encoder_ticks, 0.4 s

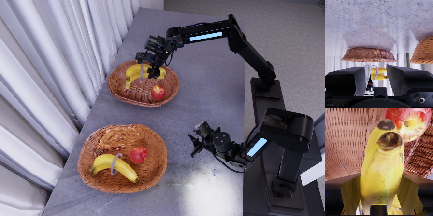R joints 4 138 122 -49 1 0, 568 -214 130, 43 3 -90, -6 100 1, 37. L joints -22 108 20 62 17 7, 337 67 90, 70 -58 -43, 64 77 -1, 29. Camera 407 532 958, 7 -55 -83, -99 -13 0
2091,3613,3440,1487,2060,2050,37,1796,3276,2280,2751,2239,2130,29

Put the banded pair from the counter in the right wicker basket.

2062,3739,3562,1478,2101,2138,0,1796,3276,2280,2751,2239,2130,30
